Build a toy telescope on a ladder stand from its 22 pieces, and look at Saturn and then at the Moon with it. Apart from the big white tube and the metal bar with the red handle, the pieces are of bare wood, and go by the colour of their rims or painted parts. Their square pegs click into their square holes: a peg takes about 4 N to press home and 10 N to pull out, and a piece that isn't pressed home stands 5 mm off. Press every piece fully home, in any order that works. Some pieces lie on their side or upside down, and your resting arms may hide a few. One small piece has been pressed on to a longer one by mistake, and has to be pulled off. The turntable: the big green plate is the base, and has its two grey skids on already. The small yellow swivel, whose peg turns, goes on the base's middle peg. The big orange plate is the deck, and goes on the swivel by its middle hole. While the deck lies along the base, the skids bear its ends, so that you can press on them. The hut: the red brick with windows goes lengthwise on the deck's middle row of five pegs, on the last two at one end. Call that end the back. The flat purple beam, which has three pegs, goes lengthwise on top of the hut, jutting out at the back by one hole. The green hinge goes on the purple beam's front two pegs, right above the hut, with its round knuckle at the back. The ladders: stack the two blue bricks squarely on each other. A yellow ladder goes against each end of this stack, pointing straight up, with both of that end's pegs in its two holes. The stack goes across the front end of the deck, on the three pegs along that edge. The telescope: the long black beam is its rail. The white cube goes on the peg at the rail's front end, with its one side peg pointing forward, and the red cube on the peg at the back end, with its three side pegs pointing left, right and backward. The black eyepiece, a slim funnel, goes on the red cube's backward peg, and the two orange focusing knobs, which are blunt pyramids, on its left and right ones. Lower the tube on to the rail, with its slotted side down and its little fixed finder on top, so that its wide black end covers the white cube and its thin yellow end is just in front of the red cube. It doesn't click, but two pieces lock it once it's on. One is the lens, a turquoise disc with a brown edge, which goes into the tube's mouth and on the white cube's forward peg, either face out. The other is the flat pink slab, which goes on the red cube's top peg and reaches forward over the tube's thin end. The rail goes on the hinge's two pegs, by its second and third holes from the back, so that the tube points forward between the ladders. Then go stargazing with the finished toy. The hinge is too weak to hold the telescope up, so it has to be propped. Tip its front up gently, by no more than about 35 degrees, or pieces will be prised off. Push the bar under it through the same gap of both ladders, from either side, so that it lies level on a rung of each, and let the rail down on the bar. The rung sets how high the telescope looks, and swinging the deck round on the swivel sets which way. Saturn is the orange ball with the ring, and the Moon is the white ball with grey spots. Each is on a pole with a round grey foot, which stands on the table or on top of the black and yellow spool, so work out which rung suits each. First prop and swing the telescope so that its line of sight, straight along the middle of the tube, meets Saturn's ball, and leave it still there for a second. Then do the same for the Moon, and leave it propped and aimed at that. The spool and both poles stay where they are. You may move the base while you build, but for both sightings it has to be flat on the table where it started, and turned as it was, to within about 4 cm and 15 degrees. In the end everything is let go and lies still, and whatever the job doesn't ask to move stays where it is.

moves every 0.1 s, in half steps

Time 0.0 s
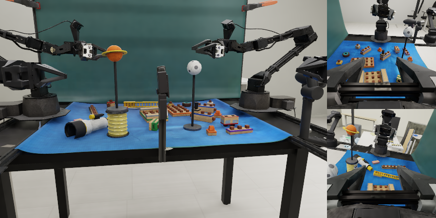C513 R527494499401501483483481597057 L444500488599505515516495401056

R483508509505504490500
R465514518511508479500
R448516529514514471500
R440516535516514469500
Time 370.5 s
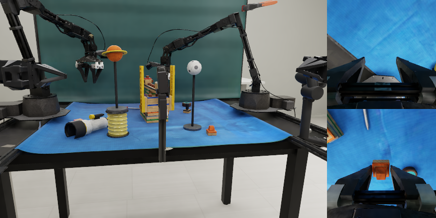C513 R501549550504600499513500599030 L404535533499600501585501448055

R434490564502486506490
R443490555502488506490
R439498547502486506490
R430504538502482506490
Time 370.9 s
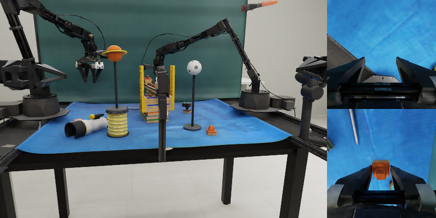C513 R492552559504600499504501600030 L404535534499600501585501448055

R440500527502486506490
R441504513504484508490
R432512504504482508490
R442506503502484508490
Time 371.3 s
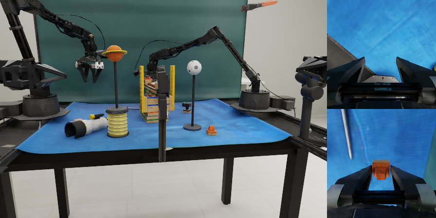C513 R483559562504600499496501600030 L404535534499600501585501448055

R444506493502484508490
R447506489502486508490
R449508489502486508490
R459494490502488508490
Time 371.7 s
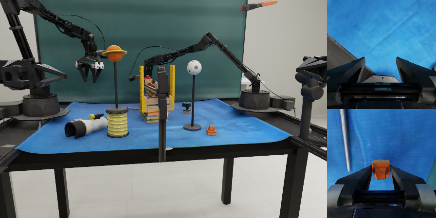C513 R477566561505600499489502599030 L404535534499600501585501448055

R470490492504492508490
R478490497504496508490
R478490497504496508490
R480490497502496508490
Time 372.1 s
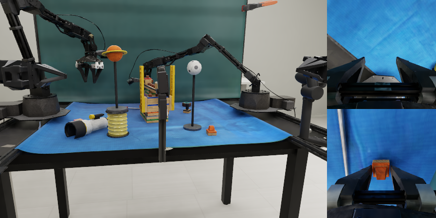C513 R476570561505600499487501599030 L404535534499600501585501448055

R482488497502496508490
R482484497502496508490
R482488495502496508490
R482494495502498508490
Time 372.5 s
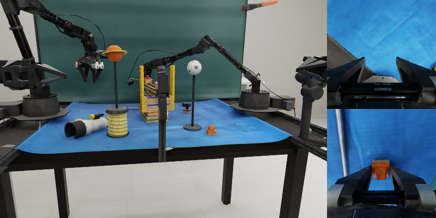C513 R475571561503600500487501599030 L404535534499600501585501448055

R484494495502496506490
R488492493
R488492493
R488492493
R488492493
R488492493
R488492493
R488492493
R488492493
R488492493
R488492493
R488492493
R488492493
R488492493
R488492493500498504514
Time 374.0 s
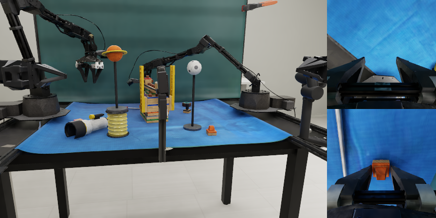C513 R475571561503600500487501599032 L404535534499600501585501448055

R488492493500498504513
R488488493502496504508
R490488497
R490488497
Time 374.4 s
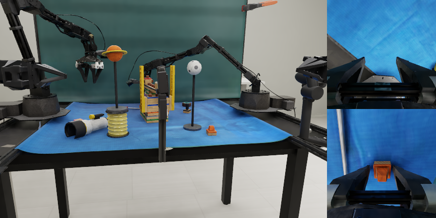C513 R475571561503600500486500599041 L404535534499600501585501448055

R490488497
R492466500
R490444499
R494424502500500506500
R494406504501500510500
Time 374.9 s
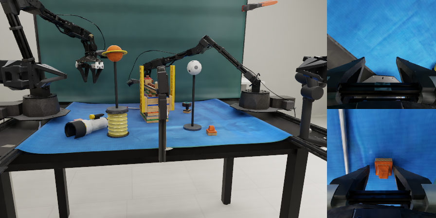C513 R476570560506600499486502599041 L404535534499600501585501448055

R496396508503502516515
R499396510505504518515
R513400513505506520508
R525402517505508520500
